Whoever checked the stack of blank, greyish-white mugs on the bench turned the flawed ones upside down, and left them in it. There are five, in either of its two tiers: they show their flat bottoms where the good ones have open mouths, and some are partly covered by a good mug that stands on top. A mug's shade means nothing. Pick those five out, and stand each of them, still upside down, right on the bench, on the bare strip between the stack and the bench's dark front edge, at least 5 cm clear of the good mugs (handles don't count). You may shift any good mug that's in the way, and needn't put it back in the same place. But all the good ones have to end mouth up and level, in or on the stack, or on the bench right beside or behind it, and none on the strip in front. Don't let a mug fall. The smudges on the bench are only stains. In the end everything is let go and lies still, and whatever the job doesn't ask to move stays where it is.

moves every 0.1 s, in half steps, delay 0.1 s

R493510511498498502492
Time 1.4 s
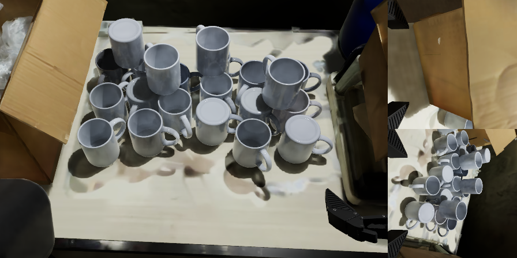C557 R559647322471558576593498537108e541662225 L365684323525558578596498471108e368641192

R485520522499496504492
R469542544494492501493
R458556562492486497500e525488507
R447568575483478492500e557470523
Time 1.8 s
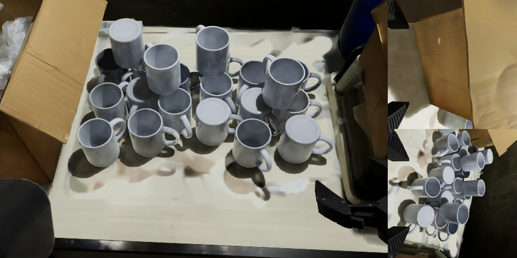C557 R555653329468559574591499540100e543661227 L365684323525558578596498471108e368641192

R447578577474474489500
R461574586468472484500
R475568592463472479500
R502550596462474473500
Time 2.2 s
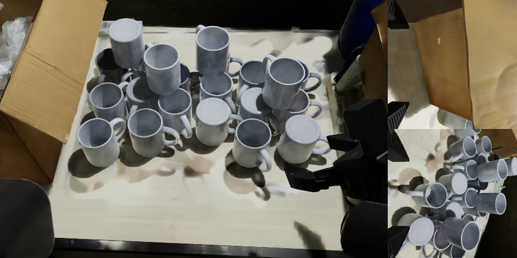C557 R547667345463574555583500555099e558652239 L365684323525558578596498471108e368641192

R520536596464476470500
R537520582470482472500
R541510567475486475500
R537508556477488479500
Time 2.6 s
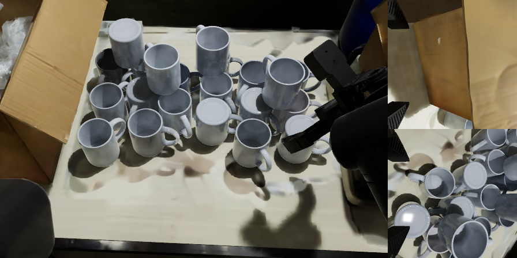C557 R551675362471591530574501568099e573631265 L365684323525558578596498471108e368641192

R537506552481490478500
R533516552483492480500
R529524553483492480500
R512532533489494489500
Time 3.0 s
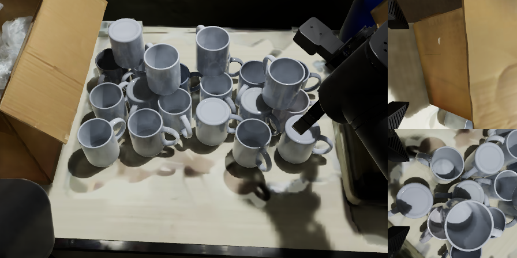C557 R558678372484598515569500572099e573621280 L365684323525558578596498471108e368641192

R502532516496498497500
R502520504
R500510498
hold
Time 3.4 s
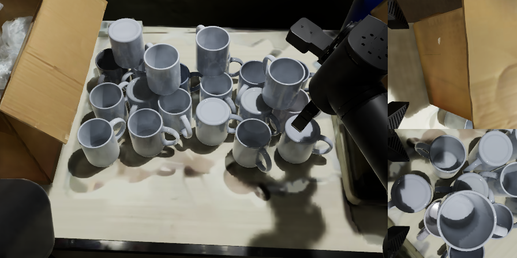C557 R559683375487598511568501573099e570623286 L365684323525558578596498471108e368641192

hold
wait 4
R500514500
R500526502
R496546499
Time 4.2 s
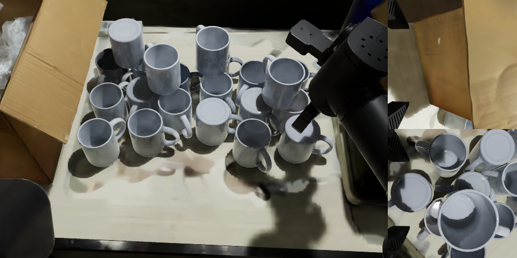C557 R560684375487598512568500574099e570624286 L365684323525558578596498471108e368641192

R496558499500504500500
R494566497
R494564497
R496550499
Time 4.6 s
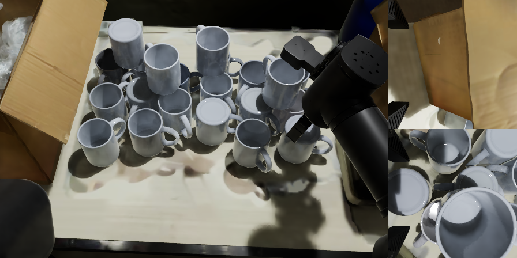C557 R559695375488598513569499573099e568628285 L365684323525558578596498471108e368641192

R496538499
R496518501
R498508498
hold
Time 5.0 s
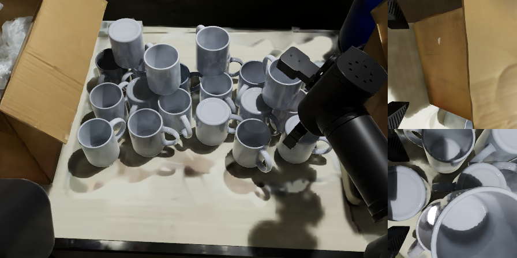C557 R558701375488599512569500572099e567631285 L365684323525558578596498471108e368641192

hold
R500500500500502500470
R500500500500502500470
R498500500500502500475
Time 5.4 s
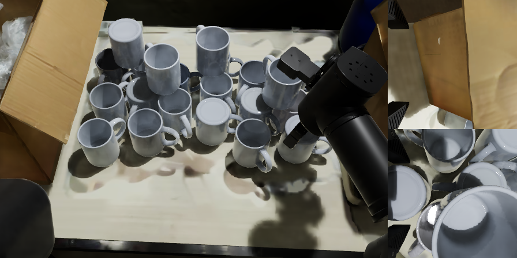C557 R559701375488599512569500572088e567631285 L365684323525558578596498471108e368641192

R498500500500500500489
R498500500500500500490
R498500500500500500490
hold
R497488494500492500490
R495478489500484500490
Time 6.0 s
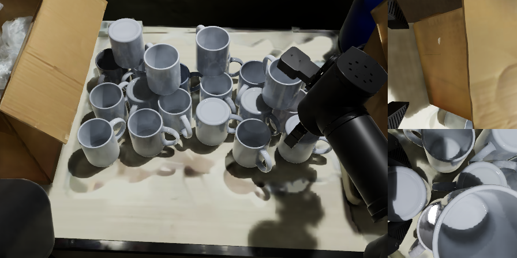C557 R558701375488599512569500572081e567631285 L365684323525558578596498471108e368641192

R496472472500462500490
R497474458500442500490
R500480437500432500490
R498484424500428498490
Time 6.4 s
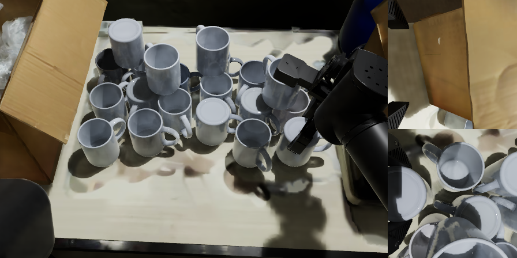C557 R556697369484598508542500591081e573624278 L365684323525558578596498471108e368641192

R499494401498460498490
R498502387498492498490
R502512393496532497490
R506518404495562495490
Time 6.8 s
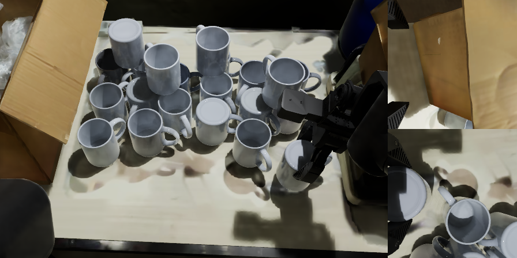C557 R554696351481598506525499597081e580605265 L365684323525558578596498471108e368641192

R510520420495570495490
R506514435496566499490
R503508463500550500490
R503504477500536498490
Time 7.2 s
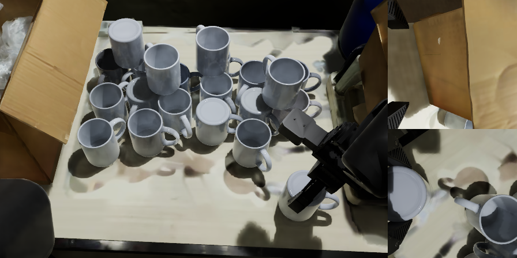C557 R554700337486598511567501575081e580590261 L365684323525558578596498471108e368641192

R503504490500522498490
R501506494500512500490
R500504498
hold
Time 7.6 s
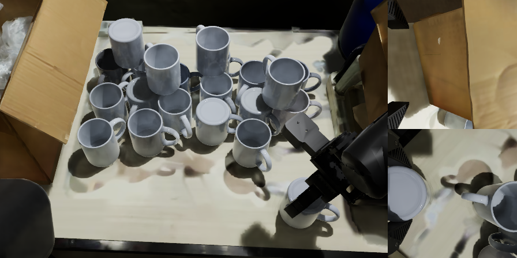C557 R555701334489599513577500564081e580589260 L365684323525558578596498471108e368641192

hold
hold
R500500500500500500522
R500500500500500500522
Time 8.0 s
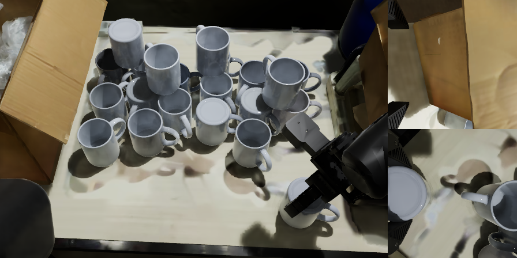C557 R555701334489599513577500564082e580589260 L365684323525558578596498471108e368641192

R500484500500500500518
R500468500500500500508
R494450513502502502500
R485444524506504503500
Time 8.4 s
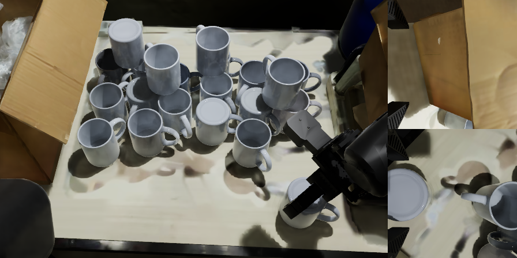C557 R554698334488598513577501563102e579588260 L365684323525558578596498471108e368641192

R462452549511506507500
R444464570513506508500
R423480589518508514500
R416488600522512515500
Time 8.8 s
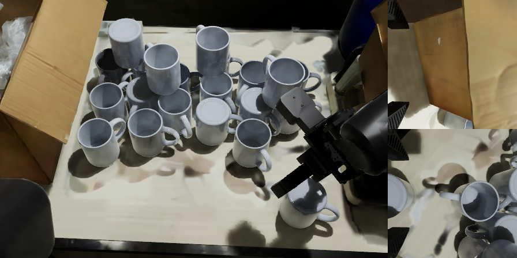C557 R546690344485597520580500559102e580593262 L365684323525558578596498471108e368641192

R414496598524514517500
R414496598524514517500
R415498596524514517500
R412496596524514517500
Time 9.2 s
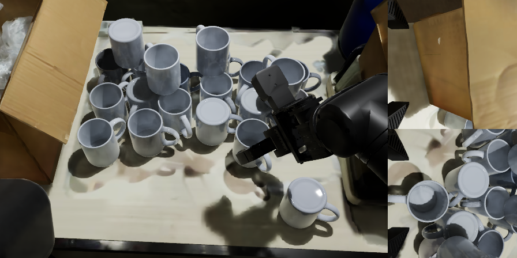C557 R530690363478590538586499551102e578612270 L365684323525558578596498471108e368641192

R413496594524514515500
R413496594522512513500
R426498580517508510500
R436498567513506508500
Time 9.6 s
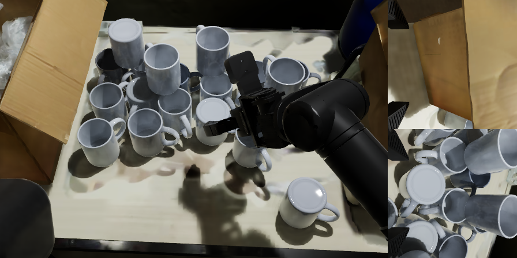C557 R514690382475581554591500542102e570630278 L365684323525558578596498471108e368641192

R456498550509504505500
R468498534
R486496518
R497496508
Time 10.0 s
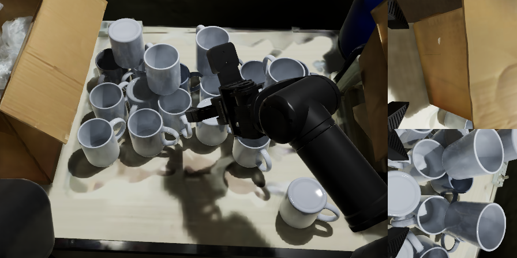C557 R506690390474577558592501540102e564638284 L365684323525558578596498471108e368641192

hold
hold
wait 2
R500514500502502500494
R500530500502504500494
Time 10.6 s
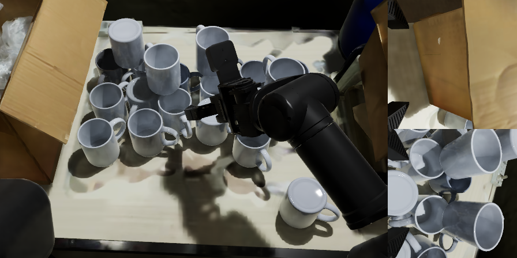C557 R506690392475577559592500540102e563638285 L365684323525558578596498471108e368641192

R497540494498504500495
R497538494
R500530498
R498528498
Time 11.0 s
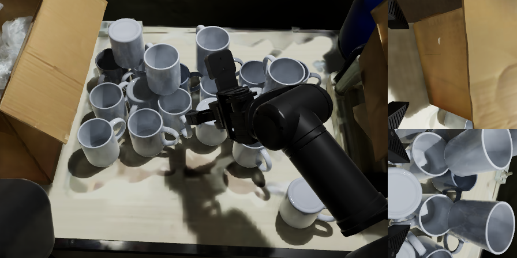C557 R506696391476577560593500538096e562641284 L365684323525558578596498471108e368641192

R500516498
R499508496
hold
hold
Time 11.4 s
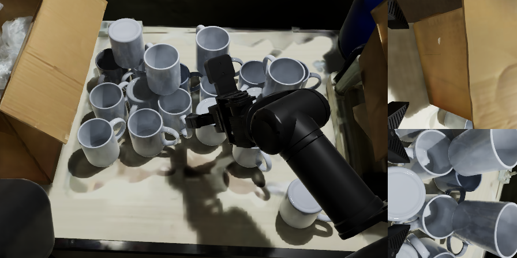C557 R506699391476577559593500538096e562642283 L365684323525558578596498471108e368641192

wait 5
R500500500500500500474
R500500500500500500474
R500500500500500500478
R500500500500500500490
